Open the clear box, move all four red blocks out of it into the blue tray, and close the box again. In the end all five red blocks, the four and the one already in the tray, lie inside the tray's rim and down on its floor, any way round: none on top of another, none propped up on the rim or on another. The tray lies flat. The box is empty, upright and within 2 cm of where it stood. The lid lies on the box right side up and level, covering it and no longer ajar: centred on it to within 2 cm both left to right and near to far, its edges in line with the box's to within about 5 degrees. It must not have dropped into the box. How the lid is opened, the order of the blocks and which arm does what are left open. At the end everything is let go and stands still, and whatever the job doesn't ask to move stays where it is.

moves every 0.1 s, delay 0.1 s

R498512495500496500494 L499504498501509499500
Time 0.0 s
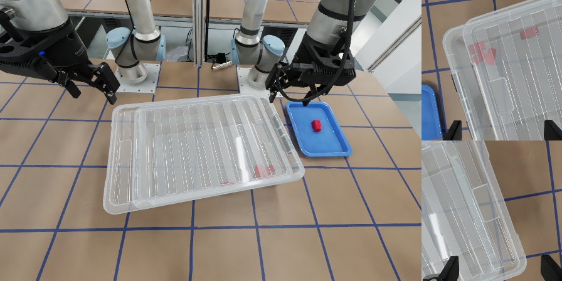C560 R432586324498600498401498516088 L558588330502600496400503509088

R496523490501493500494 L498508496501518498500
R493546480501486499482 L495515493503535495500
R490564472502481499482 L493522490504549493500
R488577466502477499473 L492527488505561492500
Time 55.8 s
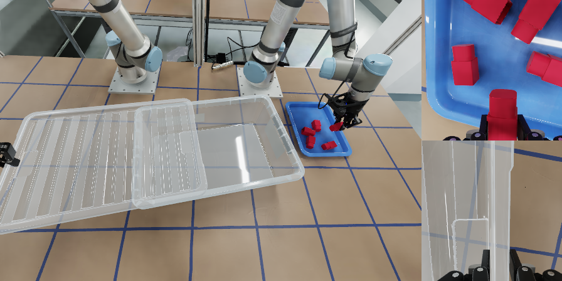C560 R356629297500600500402500481023 L664658363524596485480520596033

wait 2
L500509499
L500520499
L500530499
L500537500
L500536500
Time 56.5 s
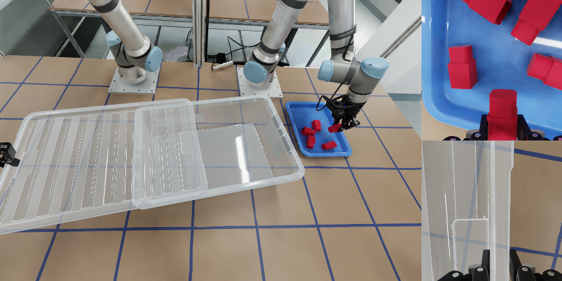C560 R356629297500600500402500481023 L664662363524596485480520596033

L500534500
L500525500
L500518500
L500510500500500500521
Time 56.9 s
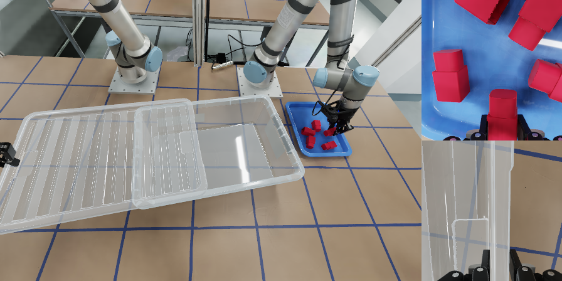C560 R356629297500600500402500481023 L664669363524596485480520596033

L499504500500500500521
L499501500500500500521
L500500500500500500521
L500500500500500500521
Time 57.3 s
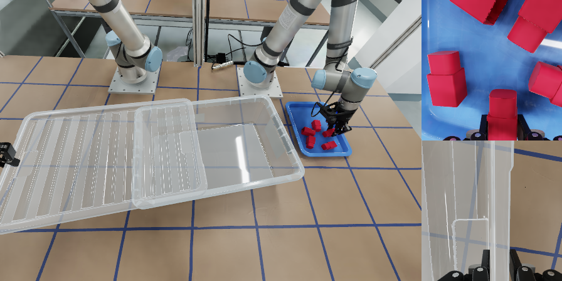C560 R356629297500600500402500481023 L664672363524596485480520596033

L500500500500500500506
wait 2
R515500502 L500484500
R530500505 L500468500
R553500510 L500441500500500500508
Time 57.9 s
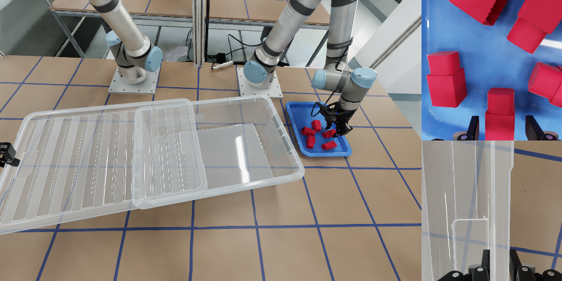C560 R356630297500600500402500481023 L664671363523596485480520596054

R571499513 L501417499500500499508
R584500516 L501401499500500499526
R591500518 L500391500500500499526
R595500519 L499401500500500500531
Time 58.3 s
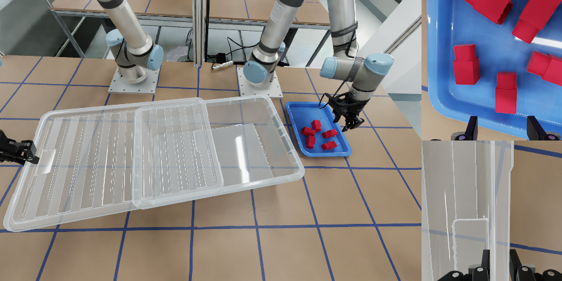C560 R371630300500600500402500481023 L664654363523596485480520596059

R597500520 L499413501499500500526
R598500520 L499438501499500500519
R598499521 L499460501499500500508
R598500521 L500478501500500500505
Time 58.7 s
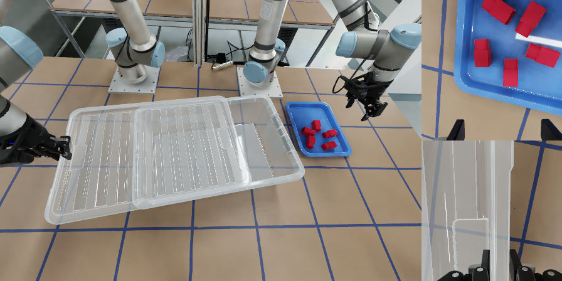C560 R394630304500600500402500481024 L664633363523596485480520596085

R598500521 L500488500
R597499520 L501494500
R596499520 L501497500
R584499517
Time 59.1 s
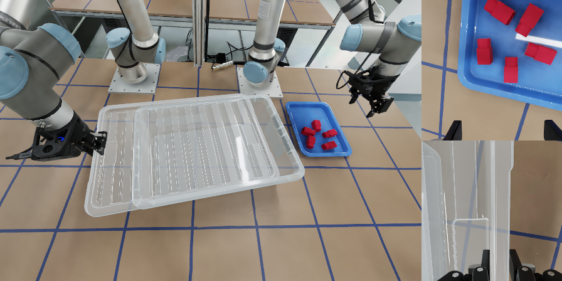C560 R418630309500600500402500481024 L664629363523596485480520596088

R571499515
R557500512
R546500509
R531500506
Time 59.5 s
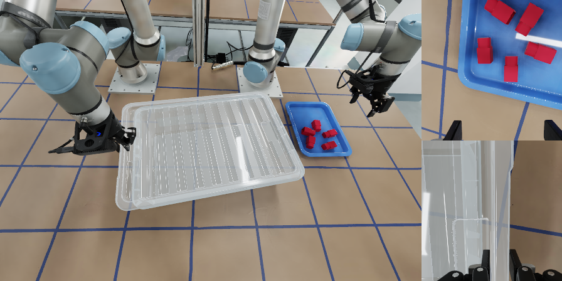C560 R436630313500600500402500481023 L664629363524596485480520596088

R520500503
R511500501 L499502500
R506500500 L499502500
R503500500
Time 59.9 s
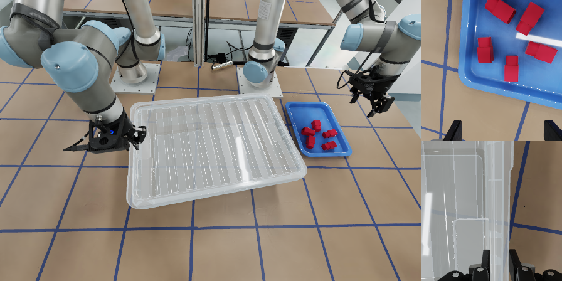C560 R442630314500600500402500481023 L664629363524596485480520596088

hold
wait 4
R499503500
R499507500
R499511500
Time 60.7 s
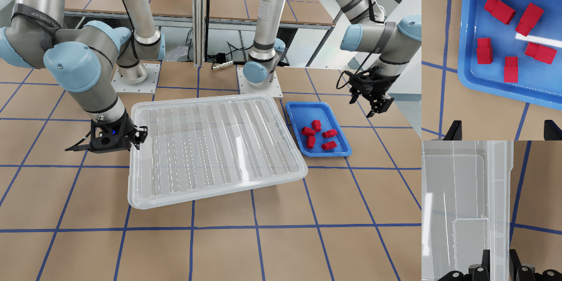C560 R442630314500600500402500481023 L664629363523596485480520596088

R499514501
R499512501
R500510501
R500506501500500500527
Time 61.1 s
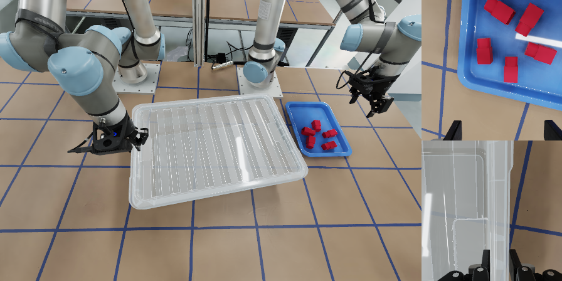C560 R442632314500600500402500481023 L664629363523596485480520596088

R500503501500500500527
R499502501500500500527
R499501501501500500527
R499501501501500500527
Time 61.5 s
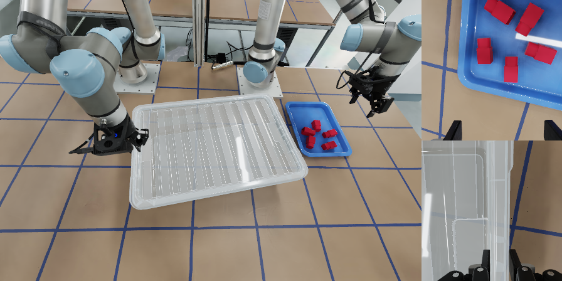C560 R442633314500600500402500481031 L664629363523596485480520596088

R499501501501500500511
hold
hold
hold
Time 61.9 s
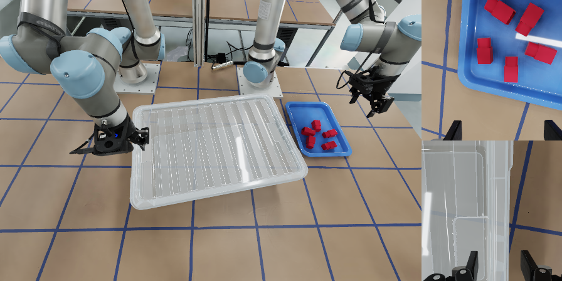C560 R442633314500600501402500480050 L664629363523596485480520596088

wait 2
R501484499
R501469500
R501443500499500500524
R500421500499500500524
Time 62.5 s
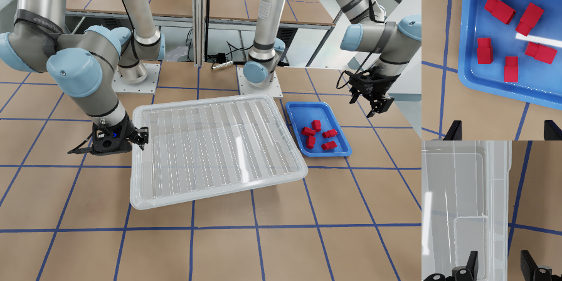C560 R442631314500600501402500481050 L664629363523596485480520596088

R500419500499500500538
R500423501500500500538
R500444501500500500531
R501464502500500500515
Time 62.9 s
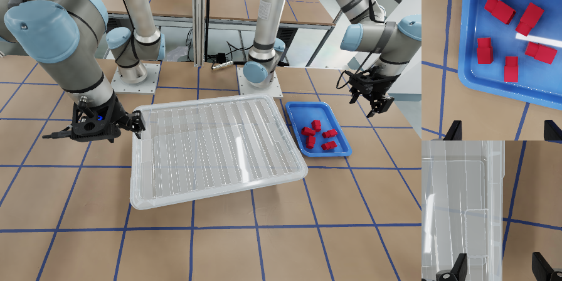C560 R442613313500600500402500481076 L664629363524596485480520596088

R501479501500500500508
R501489501
R501494501
R501497501
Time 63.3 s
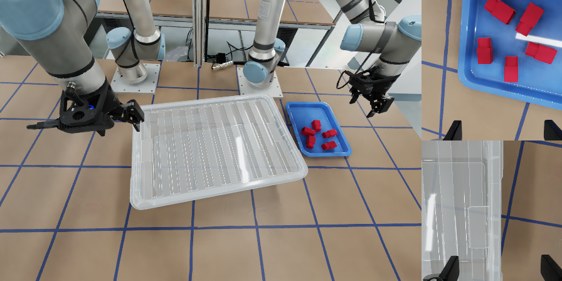C560 R442606314500600501402500481088 L664629363524596485480520596088

R501498501
hold
hold
hold
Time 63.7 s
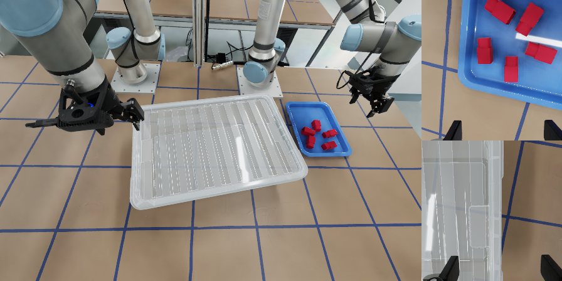C560 R442606314500600501402500481088 L664629363524596485480520596088

hold
hold
hold
hold
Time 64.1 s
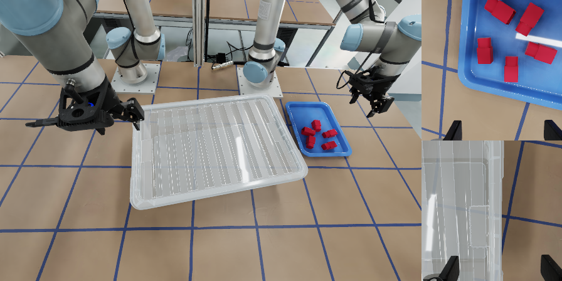C560 R442605314500600500402500481088 L664629363524596485480520596088

hold
hold
hold
hold
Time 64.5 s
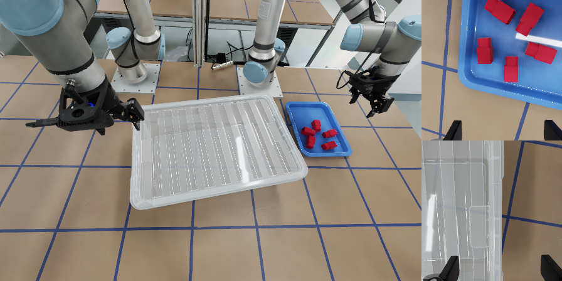C560 R442605314500600500402500481088 L664629363524596485480520596088

hold
hold
hold
hold
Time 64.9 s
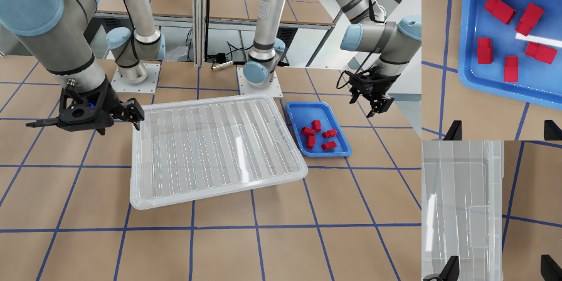C560 R442606314500600500402500481088 L664629363524596485480520596088

done
